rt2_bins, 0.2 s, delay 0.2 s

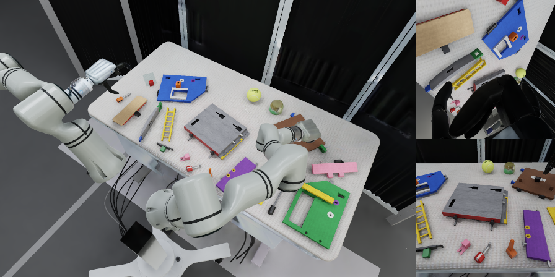R 578 -279 75, 30 52 -80, 87 -48 1, 34, tips -17 95 113, -33 123 135, -29 87 77, -41 86 60, -60 81 54. L 332 407 187, 46 -53 -71, 83 -3 56, 102, tips 24 68 134, 41 158 139, 36 84 80, 48 85 63, 64 81 53. Camera -136 -338 976, 46 31 -83, 57 -82 0

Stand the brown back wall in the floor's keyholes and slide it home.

0 132 129 126 129 130 126 176 128 128 128 128 128 128 128 128 128 128 128 128 128 128 128 128 128 128 128 128 128 0 128 128 128 128 128 128 128 128 128 128 128 128 128 128 128
